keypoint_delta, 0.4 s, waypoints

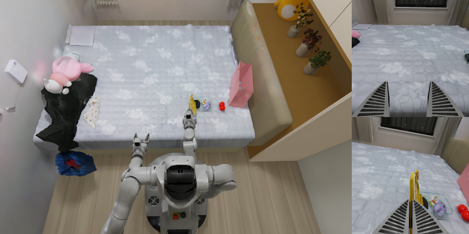R 132 1271 715, 7 45 89, 99 -17 1, 3. L -228 1290 511, -1 50 87, 100 -1 2, 86. Camera 1501, 2 89 46, 100 -2 0

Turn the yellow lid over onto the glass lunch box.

R515483547514495502506503497 L500500500504500500495500500
